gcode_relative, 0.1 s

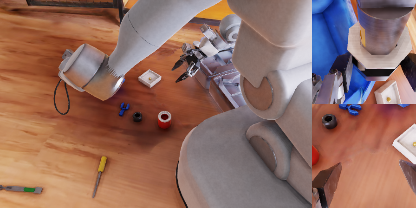R 364 87 125, 16 69 -71, 97 -23 0, 74. L 572 328 108, 65 -51 -56, 7 -69 72, 52. Camera -350 484 867, 60 -26 -75, -40 -92 0

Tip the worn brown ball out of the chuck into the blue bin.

T1 G91 G1 X0.0 Y0.0 Z0.0 A0.0 B0.0 C0.0 S73.8
T2 G91 G1 X-14.5 Y-3.3 Z-1.4 A3.5 B-0.6 C0.5 S10.8
